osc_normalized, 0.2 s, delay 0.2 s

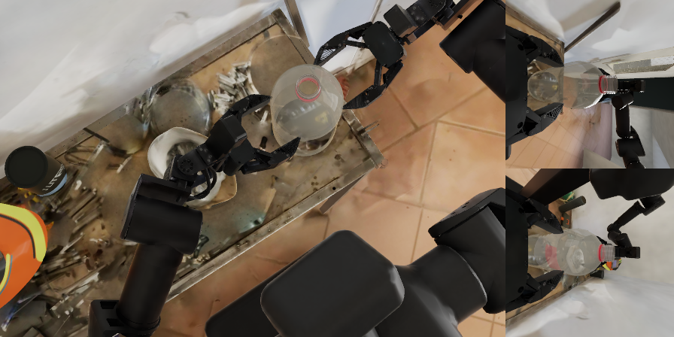R 373 -246 204, -2 91 -42, 100 2 1, 88. L 370 -153 197, 3 -90 -43, -100 -3 -1, 88. Camera 150 61 1350, 15 -9 -98, -54 -84 0

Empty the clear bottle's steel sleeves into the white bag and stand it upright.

[0.004, -0.096, 0.047, 0.002, 0.004, 0.002, -1.00, -0.002, 0.096, 0.050, 0.002, -0.006, 0.003, -1.00]
